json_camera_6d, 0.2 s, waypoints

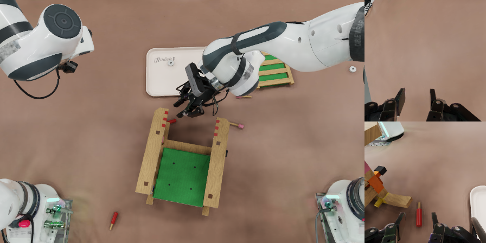R -12 -43 1046, -69 50 52, -27 -85 46, 41. L -393 -173 859, -47 6 88, 80 44 40, 38. Camera 1034, -2 -35 -94
{"right": {"position": [-0.012, -0.043, 1.046], "rotation": [-0.669, -0.180, -0.721, -0.269, -0.846, 0.460], "gripper": 0.041}, "left": {"position": [-0.393, -0.173, 0.859], "rotation": [0.365, -0.896, 0.251, 0.804, 0.440, 0.399], "gripper": 0.038}}

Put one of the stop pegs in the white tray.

{"right": {"position": [-0.014, -0.030, 1.056], "rotation": [-0.675, -0.080, -0.734, -0.320, -0.864, 0.389], "gripper": 0.042}, "left": {"position": [-0.401, -0.203, 0.865], "rotation": [0.353, -0.891, 0.285, 0.830, 0.439, 0.345], "gripper": 0.038}}
